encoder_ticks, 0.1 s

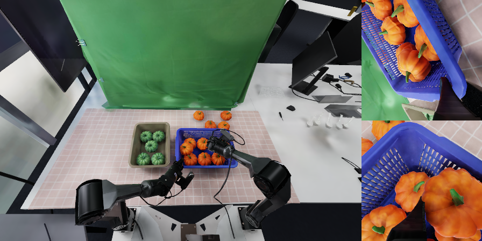R joints 36 100 -63 -40 63 108, 331 -214 94, 35 -46 -82, -78 -62 2, 78. L joints -68 83 -36 73 32 1, 225 43 92, 66 -28 -70, -52 50 -69, 18. Camera -68 57 852, 62 -3 -78, -1 -100 3
2453,3181,1329,1592,2769,3279,78,1276,2996,1637,2875,2411,2056,18

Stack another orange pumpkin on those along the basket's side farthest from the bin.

2452,3201,1344,1582,2733,3302,74,1276,2996,1637,2875,2411,2056,13
